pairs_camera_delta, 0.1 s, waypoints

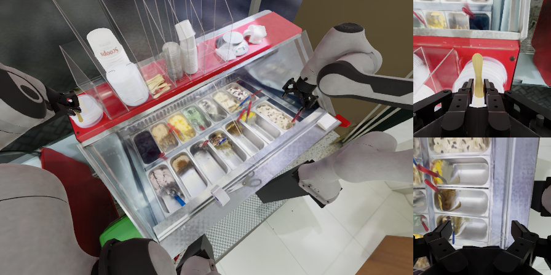R 401 -161 728, 0 45 89, 58 73 -37, 85. L -472 -95 547, -11 10 99, -83 55 -15, 15. Camera 888, 0 -45 -90

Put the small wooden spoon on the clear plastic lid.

L: position x=-23 y=-34 z=+13 rotation rx=-0.1 ry=+0.7 rz=+1.1 grip=-15
